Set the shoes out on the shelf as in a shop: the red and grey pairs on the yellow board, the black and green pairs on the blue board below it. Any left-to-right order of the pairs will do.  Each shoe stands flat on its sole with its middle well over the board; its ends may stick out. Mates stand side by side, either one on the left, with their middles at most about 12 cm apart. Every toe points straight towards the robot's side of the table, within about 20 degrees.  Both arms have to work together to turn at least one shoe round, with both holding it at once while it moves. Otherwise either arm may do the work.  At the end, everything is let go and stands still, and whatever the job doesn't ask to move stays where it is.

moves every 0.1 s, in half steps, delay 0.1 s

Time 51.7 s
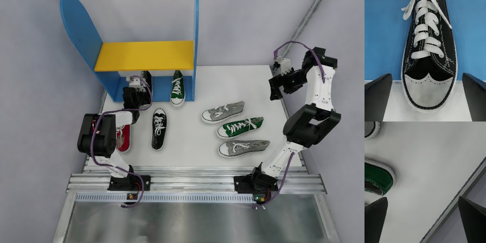C562 R613672376477589539587500550085 L435694395501537593600499500086

L515524362484508501500
L558532400479522502500
L596550424474534505500
L643562442468550506500
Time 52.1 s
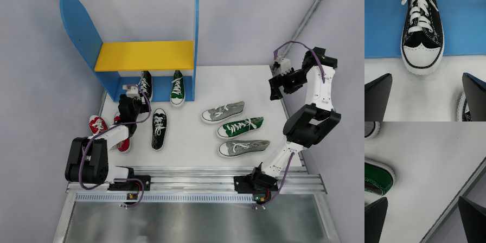C562 R613672376477589539587500550085 L440686381506531595600498494086

L666566449467558509500
L675552457471562510500
L681542465473566511500
L680546463473568513500
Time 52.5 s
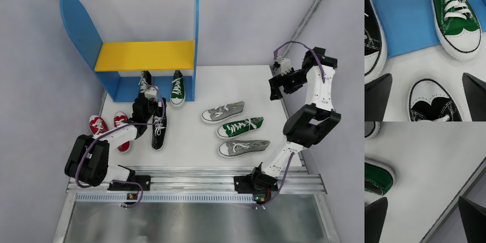C562 R613672376477589539587500550085 L466685377531535588595499468086

L676550460472570515500
L675554455472570517500
L674556453472572518500
L670556450473572519500
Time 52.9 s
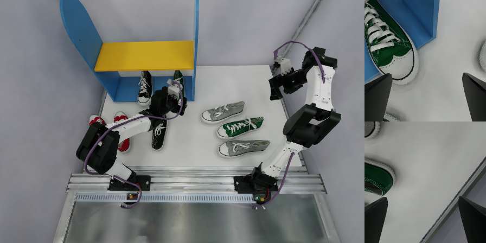C562 R613672376477589539587500550085 L496682377556538574580500439086

L667558447473572521500
L659562444473570523500
L655566443470572524500
L651556454475566521500
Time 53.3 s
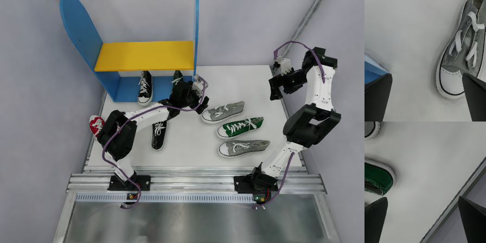C562 R613672376477589539587500550085 L526679376575540552556501417086

L646548466482560517500
L613550477487544512500
L583556483492532507500
L532596476485520513500
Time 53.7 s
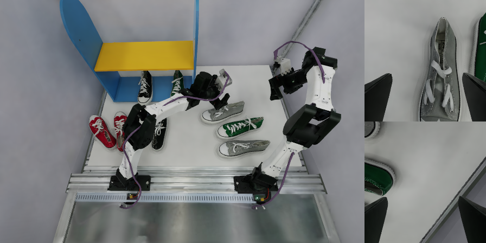C562 R613672376477589539587500550085 L551675377586539534535504406086

L500624473480514518500
L486620470480510518500
L484606470480510516500
L484594470482510517500
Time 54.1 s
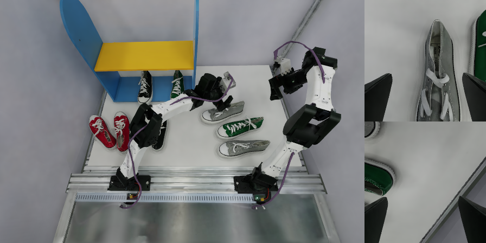C562 R613672376477589539587500550085 L554680376586540530532503405086

L483586472483510515500
L485586472483508515500
L483586472483508515500
L483586472483508515500
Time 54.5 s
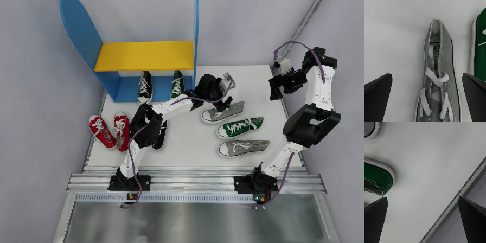C562 R613672376477589539587500550085 L554681376587540530531503405086

L483588472480508516500
L485580474483508515500
L488558481485506511500
L488532487491502506500
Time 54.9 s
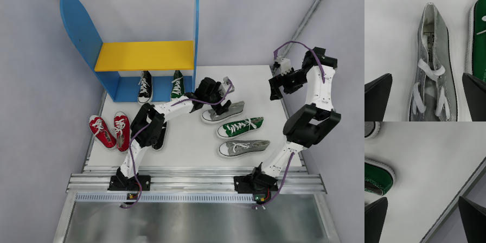C562 R613672376477589539587500550085 L553689374586545525529500404086

L493506496
L495492503
L497488505
L499488504
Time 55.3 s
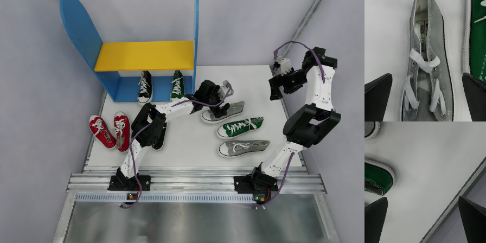C562 R613672376477589539587500550085 L553693372585548523527497404086

L500488502
L500488502
L499488504
L500488502
L500488502
L500488502
L507486508507500495500
L514482513512500490500
L512516509510502490500
L509548506510502492500
L500584498503502497500
L499600494500502502500
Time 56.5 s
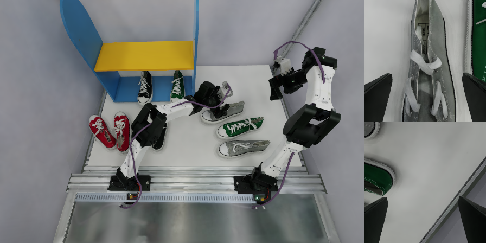C562 R613672376477589539587500550085 L553695372586545524527499404086

L500594498
L502586498497502503500
L502564500
L504546501
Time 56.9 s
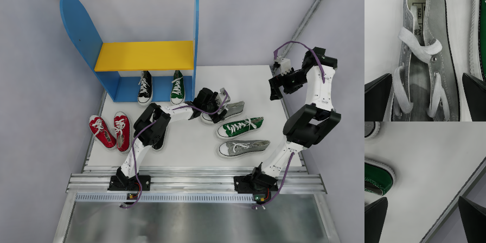C562 R613672376477589539587500550085 L552706371585547523527497404086

L504534501
L504532501
L502532500
L502534498
